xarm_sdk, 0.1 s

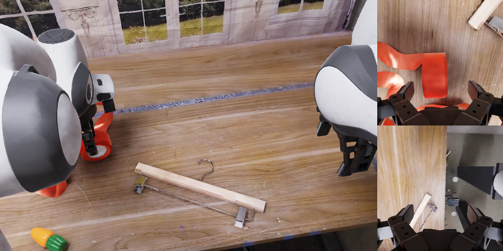R 320 -253 305, -3 0 -100, -100 0 3, 85. L 604 222 87, -2 0 -100, -99 -14 2, 85. Camera -16 77 860, 62 -12 -78, -18 -98 0
right.set_servo_cartesian([319.5, -253.5, 305.4, 178.5, 0.0, -90.2])
right.set_gripper_position(850)
left.set_servo_cartesian([604.2, 221.7, 86.9, 179.1, 0.3, -82.1])
left.set_gripper_position(849)

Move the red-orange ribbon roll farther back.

left.set_servo_cartesian([613.7, 221.6, 69.8, 180.0, -0.3, -83.1])
